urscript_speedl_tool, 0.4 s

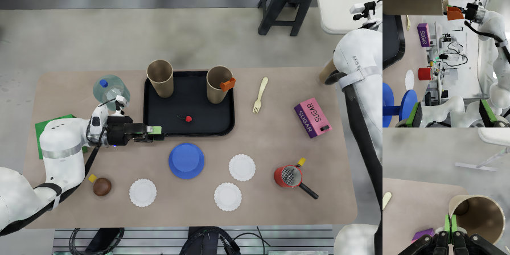R 480 689 413, 4 95 32, 98 -9 15, 4. L -90 703 160, 100 0 -1, 0 -100 0, 87. Camera 875, -1 97 25, 100 1 0

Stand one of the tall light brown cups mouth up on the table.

speedl(in_tool([-0.019, -0.009, 0.066, -0.03, 0.06, -0.01]), a=5) # right
rq_move(254) # right
speedl(in_tool([0.000, 0.000, 0.000, 0.00, 0.00, 0.00]), a=5) # left
rq_move(0) # left
